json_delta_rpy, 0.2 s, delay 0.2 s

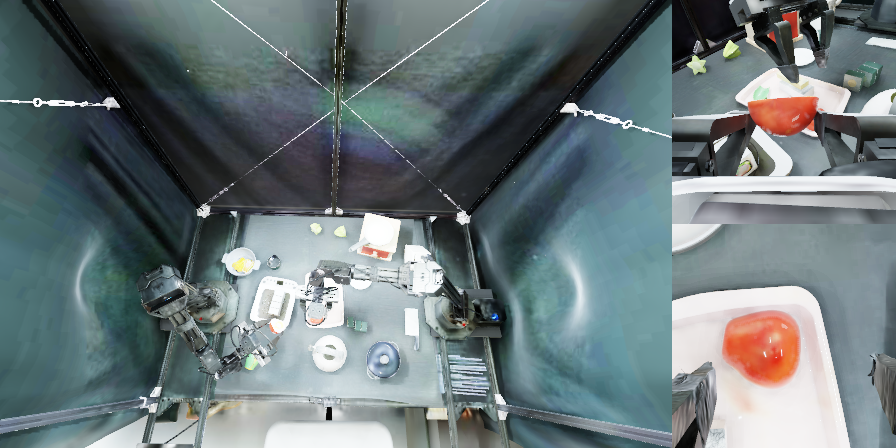R -23 61 114, -48 13 -86, 9 99 10, 59. L -86 187 151, 63 -70 -33, -76 -64 -10, 46. Camera -218 7 1238, 44 -1 -90, 2 -100 2

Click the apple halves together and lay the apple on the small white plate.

{"right": {"position": {"x": -0.3, "y": -0.3, "z": -8.6}, "rotation": {"roll": -0.5, "pitch": -0.1, "yaw": -0.5}}, "left": {"grip": 0.61}}
